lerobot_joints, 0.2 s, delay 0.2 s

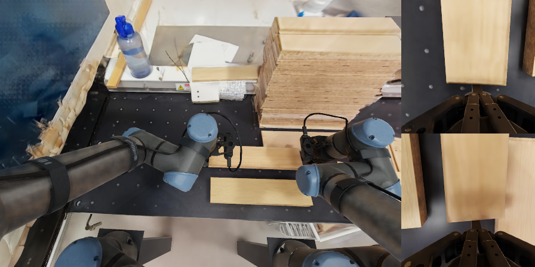R joints -84 -84 -145 -32 92 -85, 363 -388 50, 16 5 -99, 99 0 16, 0. L joints -114 -96 -132 -33 92 65, 359 6 53, 16 -4 -99, -99 -1 -16, 0. Camera 78 4 742, 48 4 -87, 5 -100 -1
{"right_j1.pos": -84.2, "right_j2.pos": -83.6, "right_j3.pos": -145.2, "right_j4.pos": -32.3, "right_j5.pos": 92.4, "right_j6.pos": -85.0, "right_grip.pos": 0, "left_j1.pos": -114.0, "left_j2.pos": -96.0, "left_j3.pos": -131.8, "left_j4.pos": -33.0, "left_j5.pos": 91.8, "left_j6.pos": 64.7, "left_grip.pos": 0}

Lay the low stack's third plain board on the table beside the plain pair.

{"right_j1.pos": -81.2, "right_j2.pos": -82.2, "right_j3.pos": -146.8, "right_j4.pos": -31.7, "right_j5.pos": 92.4, "right_j6.pos": -82.2, "right_grip.pos": 0, "left_j1.pos": -112.7, "left_j2.pos": -94.5, "left_j3.pos": -133.9, "left_j4.pos": -31.9, "left_j5.pos": 91.1, "left_j6.pos": 66.2, "left_grip.pos": 0}
